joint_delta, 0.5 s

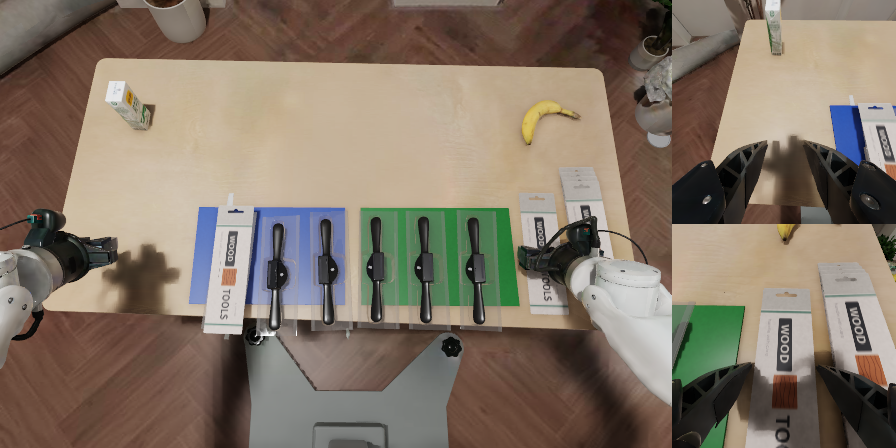R joints -15 -29 -19 -79 104 25 -16, 519 -363 12, 50 3 -86, 6 -100 0, 79. L joints 10 -2 6 -96 -101 43 15, 450 470 140, 50 3 -86, 6 -100 0, 42. Camera 293 32 854, 29 3 -96, 7 -100 -1

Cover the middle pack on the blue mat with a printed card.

R498502498498499498501499 L500500500500500500500501
